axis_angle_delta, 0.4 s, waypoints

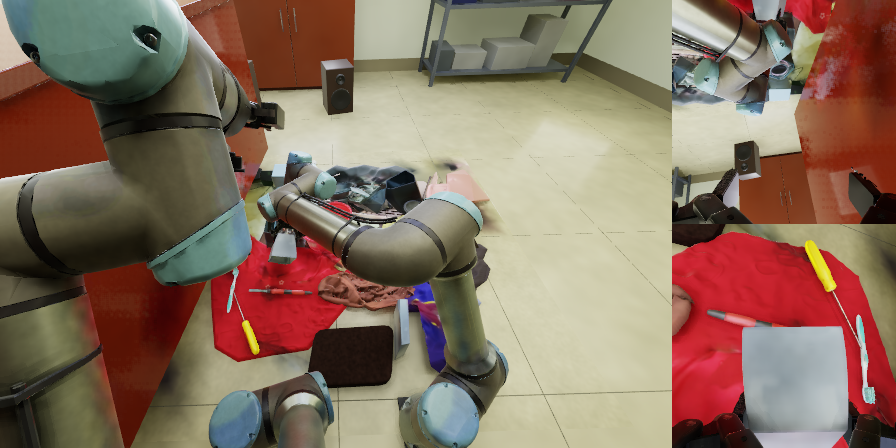R 521 186 156, -36 28 -89, -6 95 32, 68. L 348 152 689, 82 11 -56, -3 99 15, 88. Camera -80 -2 889, 68 0 -73, -2 -100 -2

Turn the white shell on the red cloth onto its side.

right position: 2.0 0.9 -0.9; rotation: -0.32 0.75 -0.58 32.8; gripper: 2.8
left position: 0.0 0.0 0.0
